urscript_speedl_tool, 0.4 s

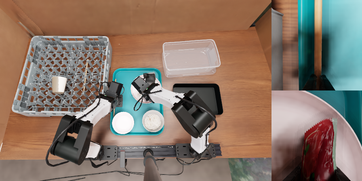R 76 888 319, 20 85 49, 97 -23 0, 30. L -150 887 244, -7 95 31, 100 8 -1, 6. Camera 914, -3 95 32, 100 3 0

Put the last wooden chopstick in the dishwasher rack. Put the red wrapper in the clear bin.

speedl(in_tool([0.045, 0.022, -0.171, -0.01, -0.04, 0.00]), a=5) # right
rq_move(235) # right
speedl(in_tool([0.063, -0.007, -0.149, 0.01, -0.02, 0.01]), a=5) # left
rq_move(250) # left
